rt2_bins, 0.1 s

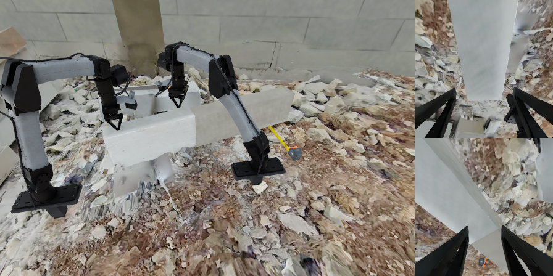R 355 -119 241, 3 2 -100, 93 -37 2, 55. L 253 161 240, -1 0 -100, -97 -24 1, 98. Camera -553 -90 783, 75 -13 -65, -18 -98 0

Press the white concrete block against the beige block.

0 131 127 128 129 128 114 145 128 128 128 128 128 128 0
